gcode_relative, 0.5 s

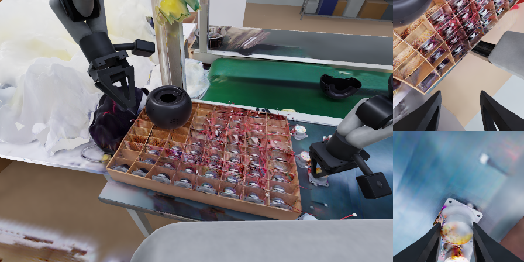R 325 -254 29, 0 -1 -100, -23 97 -1, 33. L 396 209 204, -41 -37 -83, -62 -55 55, 41. Base. Camera 62 60 459, 70 0 -72, -1 -100 -1

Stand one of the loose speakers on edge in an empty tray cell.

T1 G91 G1 X0.3 Y0.9 Z26.8 A0.3 B-0.1 C-0.4 S22.2
T2 G91 G1 X0.9 Y-2.1 Z1.5 A0.1 B-0.2 C-0.1 S42.4
M100 (base) 0.2 0.1 0.0
